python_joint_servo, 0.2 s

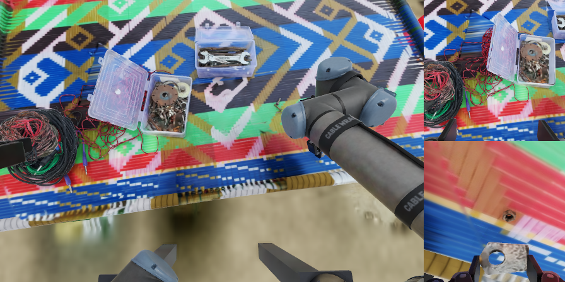R joints -73 -113 -104 -84 82 -16, 455 -343 41, -46 -28 -84, 57 -82 -4, 53. L joints -44 -53 -110 -85 71 42, 372 373 423, 48 2 -88, 0 -100 -2, 88. Camera 277 49 743, 29 -1 -96, -1 -100 1
right.servo_j([-1.279, -1.978, -1.821, -1.468, 1.438, -0.287])
right.gripper.move(0.053)
left.servo_j([-0.763, -0.927, -1.923, -1.488, 1.238, 0.740])
left.gripper.move(0.088)

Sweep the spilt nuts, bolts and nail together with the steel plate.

right.servo_j([-1.279, -1.968, -1.839, -1.456, 1.432, -0.299])
right.gripper.move(0.035)
